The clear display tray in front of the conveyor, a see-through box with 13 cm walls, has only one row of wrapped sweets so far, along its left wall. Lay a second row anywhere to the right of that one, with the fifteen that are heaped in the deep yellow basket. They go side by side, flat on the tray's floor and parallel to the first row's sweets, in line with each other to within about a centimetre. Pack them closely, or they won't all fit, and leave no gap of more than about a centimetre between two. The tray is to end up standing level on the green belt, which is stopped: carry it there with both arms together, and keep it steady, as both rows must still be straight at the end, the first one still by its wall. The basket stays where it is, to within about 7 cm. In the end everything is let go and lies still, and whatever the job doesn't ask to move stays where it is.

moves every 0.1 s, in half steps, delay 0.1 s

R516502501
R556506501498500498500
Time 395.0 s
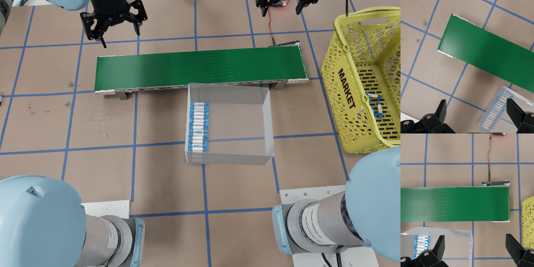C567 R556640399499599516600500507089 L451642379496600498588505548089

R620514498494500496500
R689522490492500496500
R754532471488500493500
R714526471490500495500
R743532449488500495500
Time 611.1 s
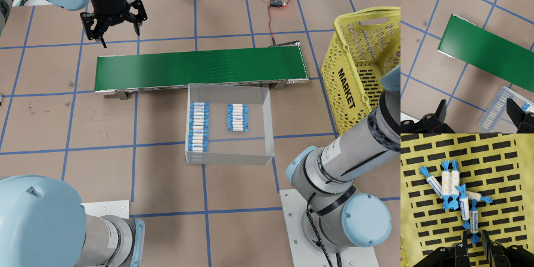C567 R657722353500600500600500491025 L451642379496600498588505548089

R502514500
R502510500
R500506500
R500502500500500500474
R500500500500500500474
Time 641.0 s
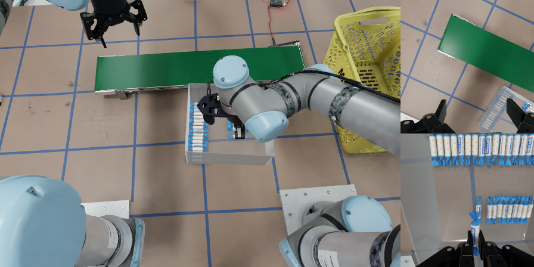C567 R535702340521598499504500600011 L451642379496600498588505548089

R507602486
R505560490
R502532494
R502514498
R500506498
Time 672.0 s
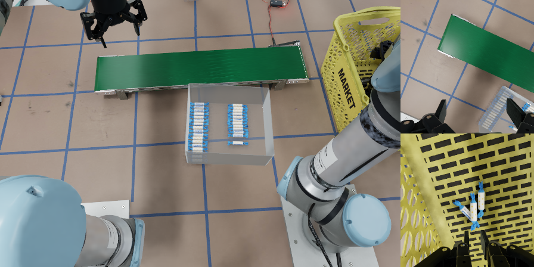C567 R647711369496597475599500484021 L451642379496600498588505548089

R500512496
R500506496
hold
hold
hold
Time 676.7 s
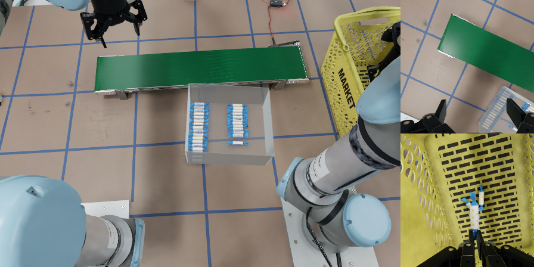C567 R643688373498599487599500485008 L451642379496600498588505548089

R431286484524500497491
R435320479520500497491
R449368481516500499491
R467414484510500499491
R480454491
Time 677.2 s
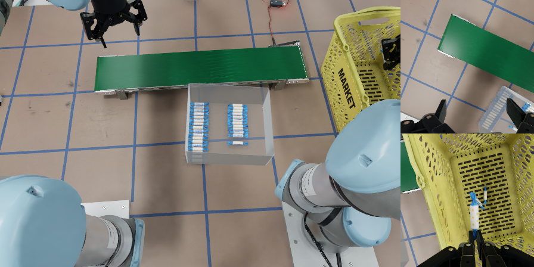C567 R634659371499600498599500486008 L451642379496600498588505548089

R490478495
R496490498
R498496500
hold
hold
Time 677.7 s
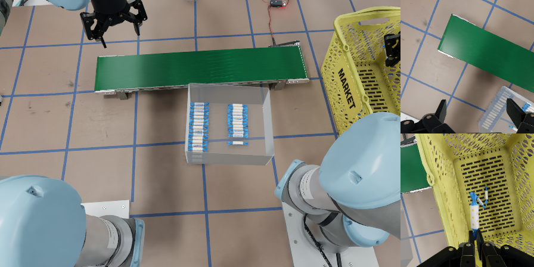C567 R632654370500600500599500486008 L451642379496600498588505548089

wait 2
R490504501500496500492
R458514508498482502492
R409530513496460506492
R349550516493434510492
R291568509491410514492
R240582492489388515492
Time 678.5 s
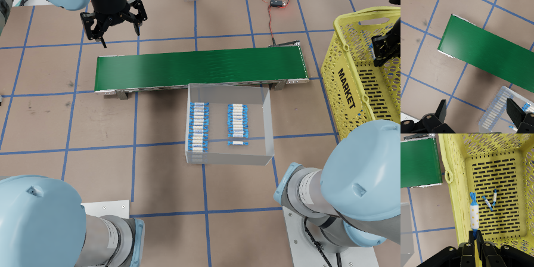C567 R623657372498600499600502500008 L451642379496600498588505548089

R286568487491408514492
R262576463489396515492
R243582434487386515492
R295566441489406513492
R274572410487394513492
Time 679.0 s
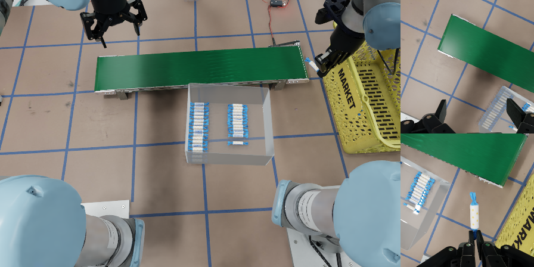C567 R587668369493599491585511551008 L451642379496600498588505548089

R272576382485388515492
R319562398487410511492
R316564374487402513492
R329564361485404513492
R340562349485404513492
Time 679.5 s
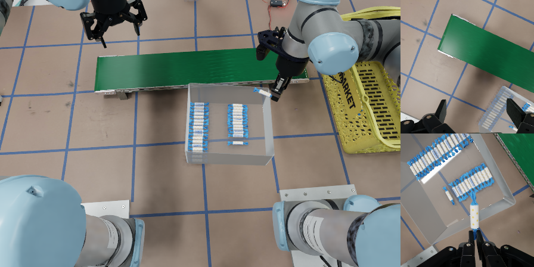C567 R555678354494598481547520586008 L451642379496600498588505548089

R361556356487412511492
R398544382489432509492
R436530418494454506492
R465518450496472504492
R483510473498486502492
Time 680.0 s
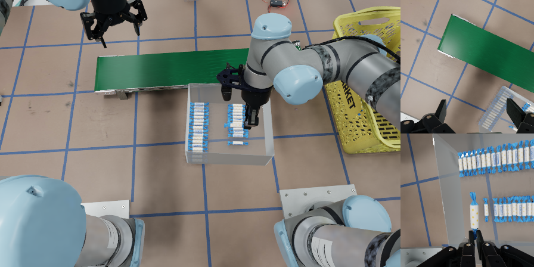C567 R536685336498596473509527596008 L451642379496600498588505548089

R493506488498492500492
R496504494
R498504496
hold
hold
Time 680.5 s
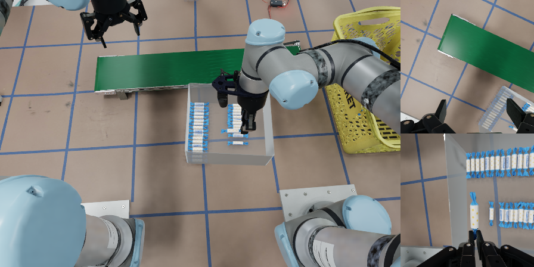C567 R535686333499596472504528596008 L451642379496600498588505548089

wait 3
R500520504
R498568508
R495628510
R498678504
R500698494
R505674486
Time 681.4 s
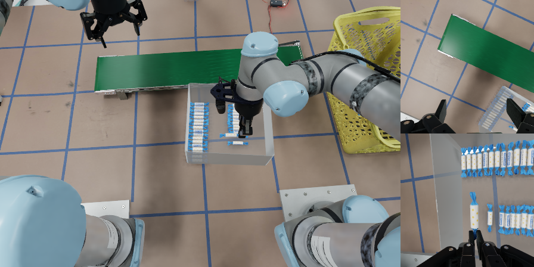C567 R534699334499596472503528596008 L451642379496600498588505548089

R505622486
R505574490
R502538494
R500518498
R500508500
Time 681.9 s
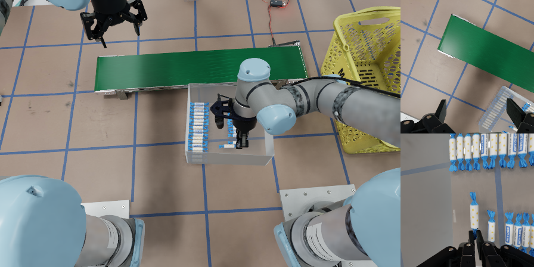C567 R535717332499596472503528596008 L451642379496600498588505548089

hold
hold
hold
hold
hold
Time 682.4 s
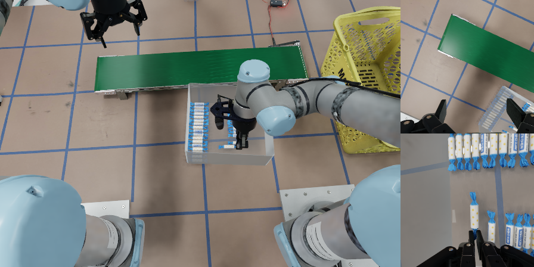C567 R535718332499596472504528596008 L451642379496600498588505548089

R500512500
R500524500
R500534500
R500534500
R500530500
R501520512
R501514524
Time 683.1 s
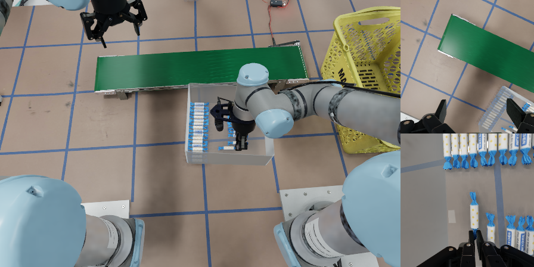C567 R535722333499596472504528596008 L451642379496600498588505548089

R502508534
R500502538
R510500529
R519500515
R528500505
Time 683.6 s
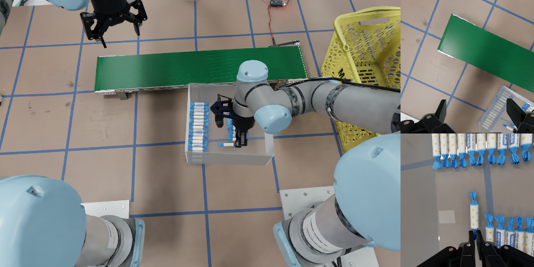C567 R535723337499596472504528596008 L451642379496600498588505548089

R532500498
R532500494
R530498494
R528498494
R524498493
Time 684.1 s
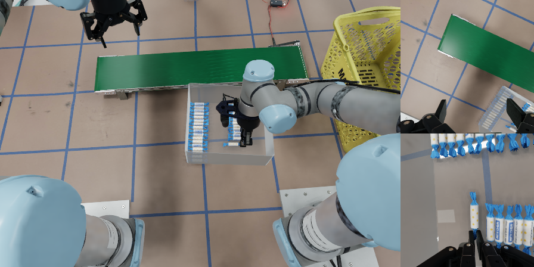C567 R540723337499596472504528596008 L451642379496600498588505548089

R522498493
R520500493
R514498495
R510496497
R506496498500500500514
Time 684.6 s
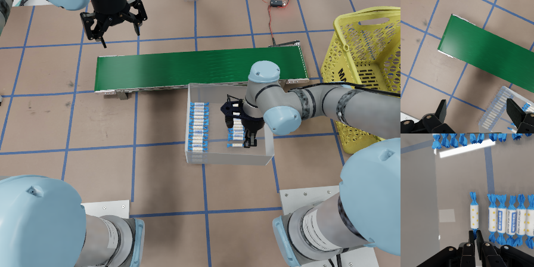C567 R543723336499596472504528596008 L451642379496600498588505548089

R502496500500500500513
R502496500500500500513
R500498500500500500513
R500486500500500500508
R500474500
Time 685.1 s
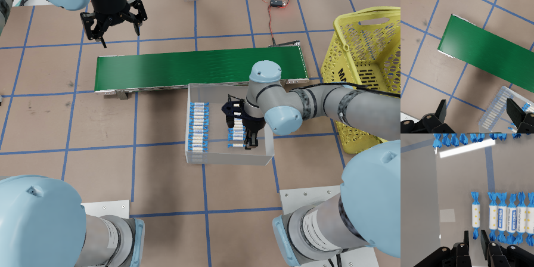C567 R543723336499596472504528596022 L451642379496600498588505548089

R500466500
R500470502
R500478502
R500486502
R500492502
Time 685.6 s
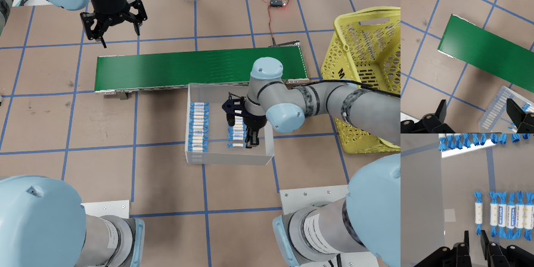C567 R543719335499596472504528596021 L451642379496600498588505548089

hold
hold
hold
hold
hold
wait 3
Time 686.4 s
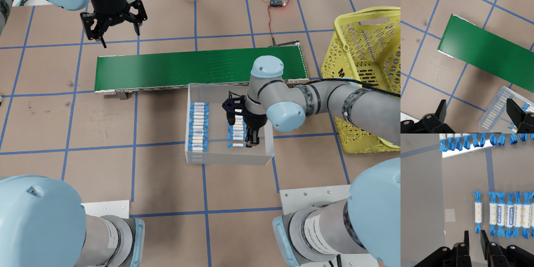C567 R543718336499596472504528596021 L451642379496600498588505548089

hold
R500488500
R498454508
R497404512
R497354516
R497318510
R500312500
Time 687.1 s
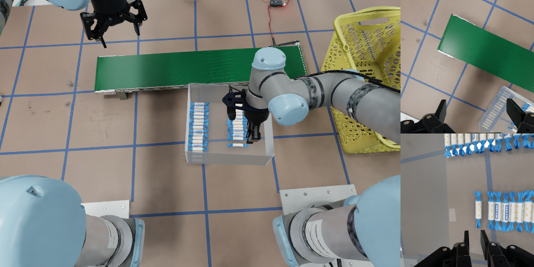C567 R543709337499596472504528596021 L451642379496600498588505548089

R502338492
R503384490
R502428492
R500460494
R500480498
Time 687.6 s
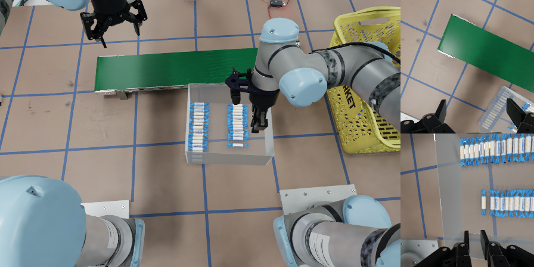C567 R543688337499596472504528596021 L451642379496600498588505548089

R500490500
hold
hold
R500506500
R500506500
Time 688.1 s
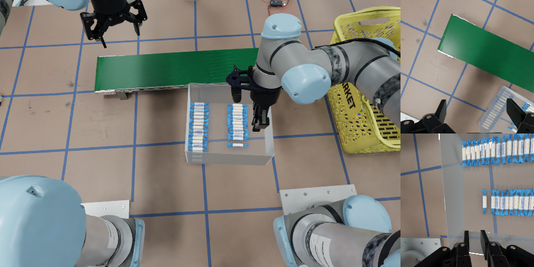C567 R543685336499596472504528596021 L451642379496600498588505548089

R500506500
R500506500
R500506500
hold
hold
hold
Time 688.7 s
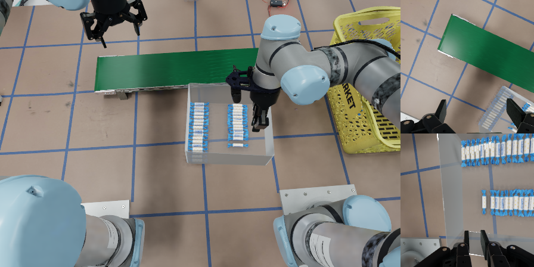C567 R543686337499596472504528596021 L451642379496600498588505548089

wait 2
R502496502500504500500
R511492513502512498500
R524486529502526496500
R541476550504544492500
R562468571507562488500
R583460589509580486500
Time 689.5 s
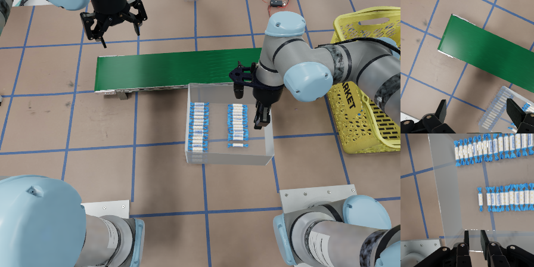C567 R546685339498596473514527595021 L451642379496600498588505548089

R605452600511596483500
R626444609511610483500
R646436610511622481500
R664430609511630481500
R683426604511638479500
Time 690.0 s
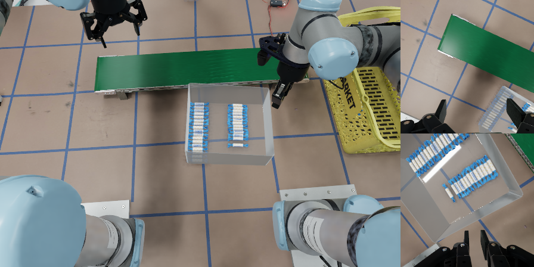C567 R562678354494598480561520577021 L451642379496600498588505548089

R695424595511644479500
R706422581509646480500
R711420565509646480500
R712422551509642482500
R708424535509638482500
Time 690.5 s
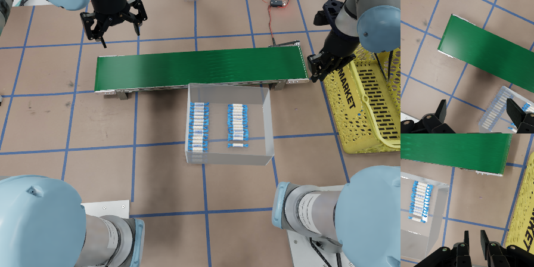C567 R591667368493599490598508516021 L451642379496600498588505548089

R699426521509630484500
R686432510509620486500
R666438499509608488500
R643446494507592490500
R615456490506574492500
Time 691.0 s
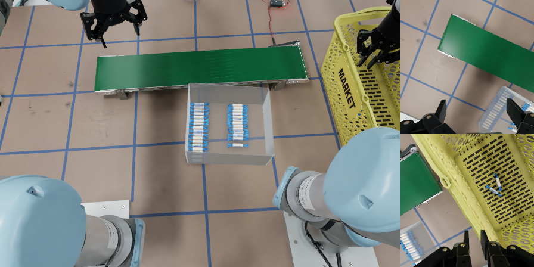C567 R620657372497600497587501452021 L451642379496600498588505548089

R583466490504554494500
R552476493504534496500
R530484496502520498500
R516490499502510498500
R508494498
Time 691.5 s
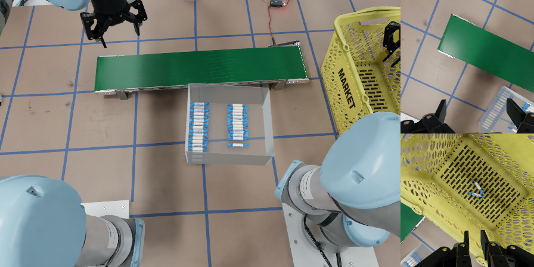C567 R632653370499600500571500430021 L451642379496600498588505548089

R504496500
R504496500
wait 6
R504512504
R513542513500504500500
R529586526498510500500
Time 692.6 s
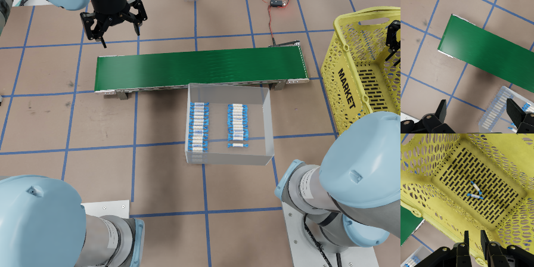C567 R633652371500600501570500429021 L451642379496600498588505548089

R544640534498516502500
R554690539498524502500
R558728535500528502500
R553754523500530500500
R537700512500524500500
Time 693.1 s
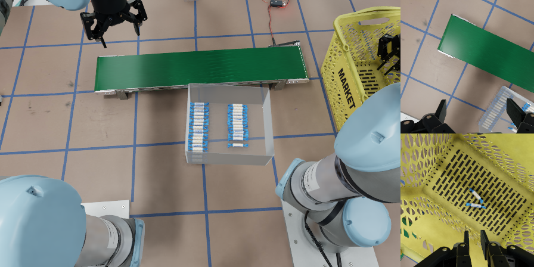C567 R640673376500600500564500423021 L451642379496600498588505548089

R528702497500524500500
R517694485498524500500
R511690475498524502500
R504672470498522502500
R500634470500518502500
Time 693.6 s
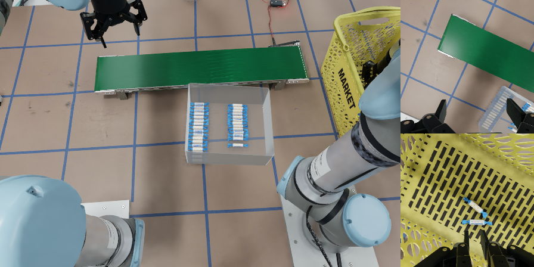C567 R644704376500600500553500415021 L451642379496600498588505548089

R497590478500512500500
R495554484500508500500
R494530492
R496516494
R496508496
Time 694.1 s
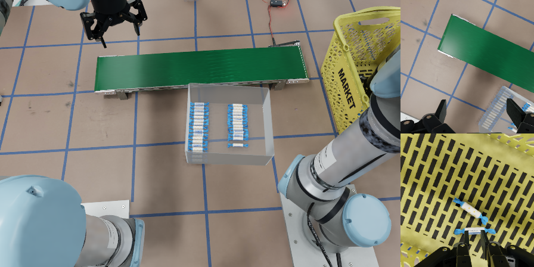C567 R644717373500600501548500412021 L451642379496600498588505548089

R496506496
R498504496
hold
hold
hold
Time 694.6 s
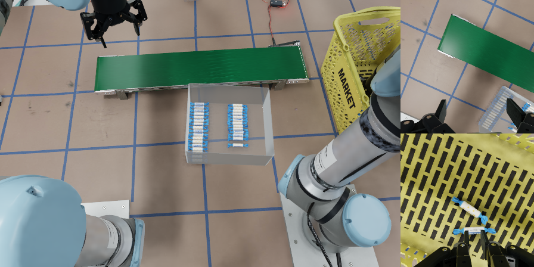C567 R644718373500600500547500412021 L451642379496600498588505548089

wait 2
R500502502500498500540
R500506500500498500540
R500508500500498500540
R500510500500498500540
R498512500500498500540
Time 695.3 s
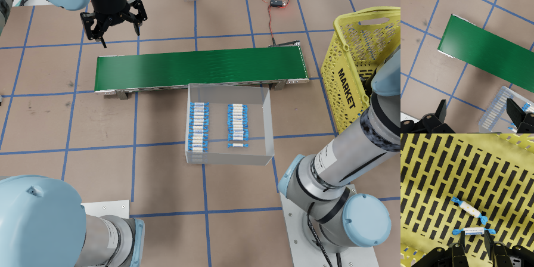C567 R644719373500600500548500412040 L451642379496600498588505548089

R498514500500500500527
R500518500500500500513
R500522500500500500513
R500526500500500500505
R500526500
